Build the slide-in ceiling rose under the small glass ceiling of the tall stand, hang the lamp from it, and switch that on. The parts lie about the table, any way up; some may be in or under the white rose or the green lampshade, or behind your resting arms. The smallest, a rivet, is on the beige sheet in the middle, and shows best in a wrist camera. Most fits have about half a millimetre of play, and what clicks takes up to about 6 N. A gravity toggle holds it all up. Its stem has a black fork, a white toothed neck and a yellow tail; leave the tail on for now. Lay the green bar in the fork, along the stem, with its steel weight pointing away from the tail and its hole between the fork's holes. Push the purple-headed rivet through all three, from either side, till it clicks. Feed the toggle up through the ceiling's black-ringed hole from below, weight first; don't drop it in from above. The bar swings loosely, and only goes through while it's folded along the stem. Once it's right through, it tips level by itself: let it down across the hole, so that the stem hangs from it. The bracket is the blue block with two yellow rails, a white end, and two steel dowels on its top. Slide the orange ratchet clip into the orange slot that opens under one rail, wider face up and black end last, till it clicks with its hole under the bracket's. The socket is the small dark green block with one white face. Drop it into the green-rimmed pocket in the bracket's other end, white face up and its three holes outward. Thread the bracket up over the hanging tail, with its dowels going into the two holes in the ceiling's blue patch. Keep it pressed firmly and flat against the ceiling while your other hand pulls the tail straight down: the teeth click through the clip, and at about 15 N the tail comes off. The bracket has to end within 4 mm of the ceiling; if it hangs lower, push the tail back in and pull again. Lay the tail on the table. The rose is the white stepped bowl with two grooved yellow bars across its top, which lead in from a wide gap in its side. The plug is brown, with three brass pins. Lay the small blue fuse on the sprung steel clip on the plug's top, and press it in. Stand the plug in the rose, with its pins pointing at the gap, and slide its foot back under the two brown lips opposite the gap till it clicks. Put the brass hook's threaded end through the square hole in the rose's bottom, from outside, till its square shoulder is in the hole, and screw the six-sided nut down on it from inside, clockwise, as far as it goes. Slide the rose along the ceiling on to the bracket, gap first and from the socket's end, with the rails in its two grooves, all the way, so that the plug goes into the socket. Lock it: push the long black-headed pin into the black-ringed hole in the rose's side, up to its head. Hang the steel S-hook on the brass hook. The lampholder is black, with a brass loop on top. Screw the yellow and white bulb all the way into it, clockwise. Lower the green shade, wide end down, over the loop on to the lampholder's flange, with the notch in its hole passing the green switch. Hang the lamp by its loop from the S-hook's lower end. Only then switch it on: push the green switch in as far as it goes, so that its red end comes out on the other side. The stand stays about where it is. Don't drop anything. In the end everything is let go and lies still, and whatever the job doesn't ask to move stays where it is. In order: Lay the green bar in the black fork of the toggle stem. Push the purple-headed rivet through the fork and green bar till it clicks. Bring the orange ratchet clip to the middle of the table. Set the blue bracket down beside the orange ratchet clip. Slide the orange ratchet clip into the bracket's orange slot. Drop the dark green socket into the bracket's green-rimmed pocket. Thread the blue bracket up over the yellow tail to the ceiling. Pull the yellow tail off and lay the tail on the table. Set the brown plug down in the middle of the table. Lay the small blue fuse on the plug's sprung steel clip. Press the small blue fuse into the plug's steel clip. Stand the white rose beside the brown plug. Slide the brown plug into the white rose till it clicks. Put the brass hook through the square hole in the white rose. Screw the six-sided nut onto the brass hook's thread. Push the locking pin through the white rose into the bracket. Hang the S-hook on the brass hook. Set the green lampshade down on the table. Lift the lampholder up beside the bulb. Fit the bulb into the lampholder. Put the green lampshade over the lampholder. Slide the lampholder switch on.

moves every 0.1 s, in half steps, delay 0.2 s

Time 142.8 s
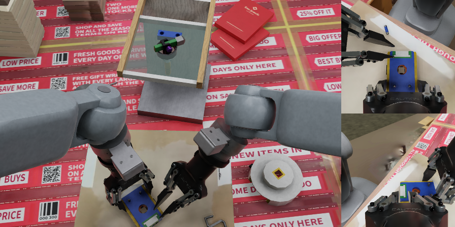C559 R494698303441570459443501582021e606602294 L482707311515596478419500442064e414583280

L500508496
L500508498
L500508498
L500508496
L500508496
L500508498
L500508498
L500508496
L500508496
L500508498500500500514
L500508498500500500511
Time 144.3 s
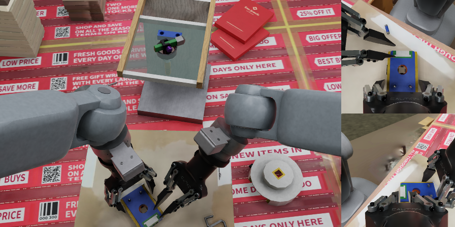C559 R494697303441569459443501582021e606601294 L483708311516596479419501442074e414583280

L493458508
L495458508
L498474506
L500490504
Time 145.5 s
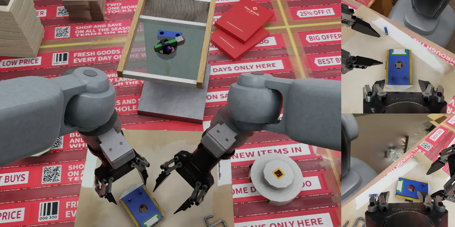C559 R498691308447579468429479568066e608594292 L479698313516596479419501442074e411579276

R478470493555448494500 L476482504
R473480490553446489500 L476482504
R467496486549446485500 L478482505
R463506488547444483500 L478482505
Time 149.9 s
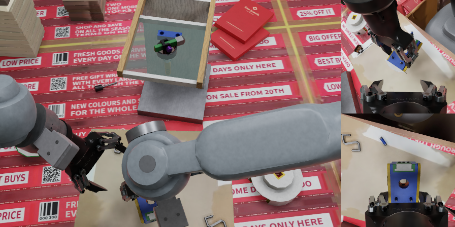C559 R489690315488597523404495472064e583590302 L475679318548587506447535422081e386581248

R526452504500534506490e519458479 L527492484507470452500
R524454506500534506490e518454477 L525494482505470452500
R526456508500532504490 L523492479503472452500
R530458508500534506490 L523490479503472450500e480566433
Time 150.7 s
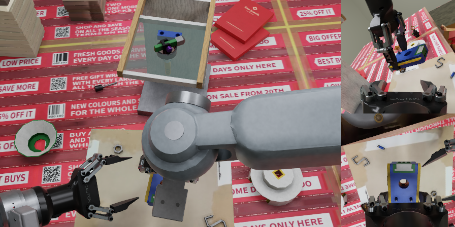C559 R501672316493597525404487526064e593579295 L485672314583531546524554420081e371607220

R535458510501544508490 L536470470498478444500
R535456512501548510490 L544462467496482444500
R533460512501544510490e520458463 L544458469495486452500e509542549
R529466512501540508490e514452463 L544456471497490460500e509550543
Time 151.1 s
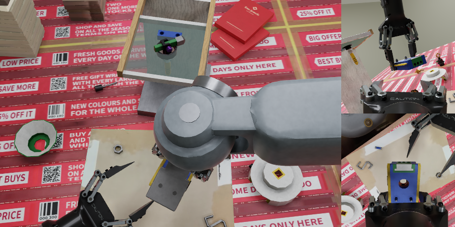C559 R508663318497596528418482555064e597572289 L491665309580498560557537426081e372612224

R525476514504528504490 L529462482500494472500
R513486509502516504490 L523476487501498484500
R506494504500506502490e499480486 L508488497500498494500
R502496502e495478488 L506494496
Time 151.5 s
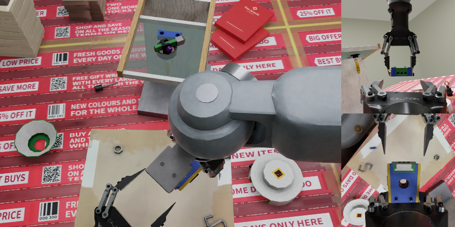C559 R512659320498596529431478569064e599567285 L496659306574483565567523429081e373618231

R502494504
hold
hold
hold
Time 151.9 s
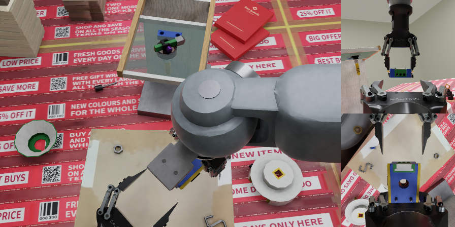C559 R513659320498596528432478570064e599565283 L497658305574482565567522429081e374619232

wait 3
L513496511
L525492522
L530488526
L528490528
L528492528e510520525
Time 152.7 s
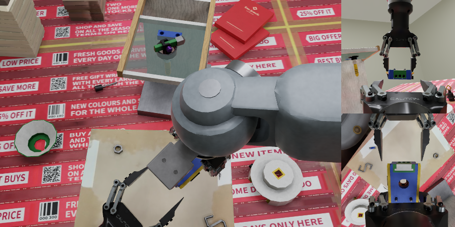C559 R513658320498596529432478570064e599565283 L501656308574482565567522429081e375620237

L528492528e509522519
L524492526
L525492524
L517498517
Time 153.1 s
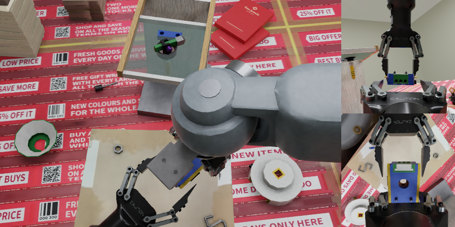C559 R513658320498596529432478570064e599565283 L507655314574482565567522429081e378623242

L511498513
L504500506e500510496
Le499510492
L496502502
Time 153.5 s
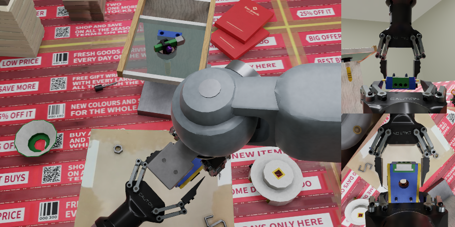C559 R513658320498596529432478570064e599565283 L510654316574482565567522429081e379624246

hold
hold
L500502502500500500468
L500502502500500500468
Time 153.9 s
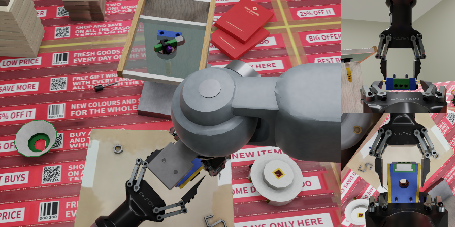C559 R513658320498596529432478570064e599565283 L510654316574482565567522429081e379625245

L500502500500500500476
L502502498500500500485
L502502498500500500485
L502502498500500502485
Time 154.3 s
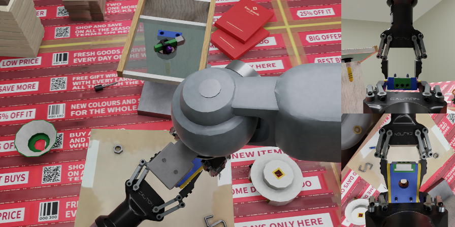C559 R513658320498596528432478570064e599565283 L509654317574482565568522430065e379625245

R500500500500500500514
R500500500500500500510
R500500500500500500508e489472485
Re487464481
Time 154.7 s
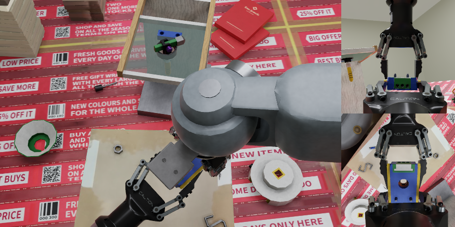C559 R513658320498596529432478570072e599564283 L509654317573483566568522430065e379625245

R504480496
R505464488
R501454488
R501452488e495454458
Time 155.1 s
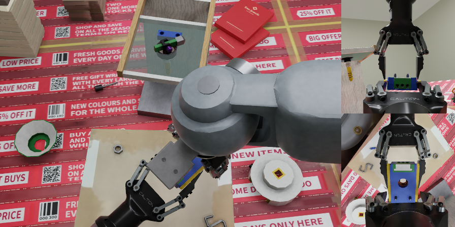C559 R513656319498596528432478570073e598559280 L509654317574483566568522430065e379625245

R501472492e492462467
R504488502
R504504500
hold
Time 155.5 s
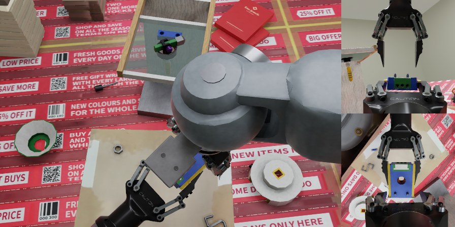C559 R512648317498596529432477570073e598554274 L509654316574483565568522430065e379625245

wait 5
R501500510505506516460 L495502510498496496490
R501500520508514531460 L489506519496490494490
R504502524507520547463 L484514533497484492490
R502504526508520555482e613578459 L481514539497482492490
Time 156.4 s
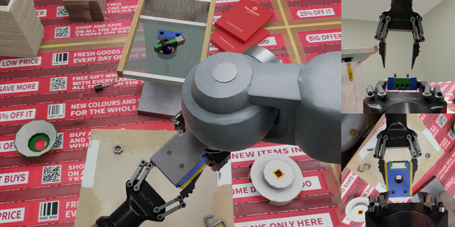C559 R513648321489594533439468573044e605559272 L509654318571481568570520431065e380627246

R506506528504520558493e614590449 L483514541495482492490e512540507
R506506526502518558500 L481512543495480492490e512542503
R506506530498518560500 L481512545497480492490
R504508526494516562500 L485510545497482492490
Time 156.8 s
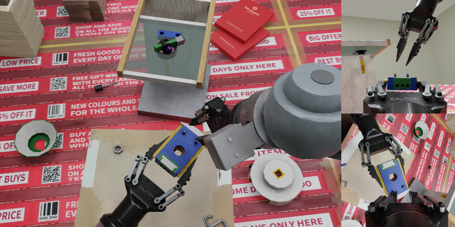C559 R512648327461583541465446576026e624573265 L506657324562480576578514439065e382632248

R504506530492514562500 L485510547496482494490
R506506532490512561500 L487508547496482494490
R508506537486508561500 L489506549498482494490e521538511
R509506541484508561500 L489504549498482494490e521540509
